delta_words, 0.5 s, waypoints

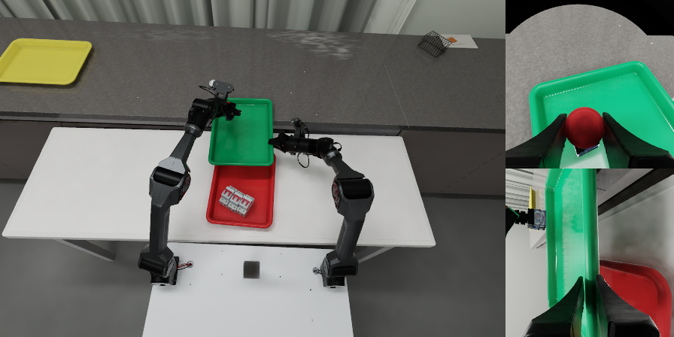R 98 882 609, -81 44 39, 48 88 -1, 11. L -79 800 724, 25 66 71, 94 0 -33, 37. Camera 1001, 2 87 48, 100 -2 0

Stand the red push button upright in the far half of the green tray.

R right 2 away 1 tipaway 0 close 11 L right 8 down 15 away 3 tipaway 1 close 37
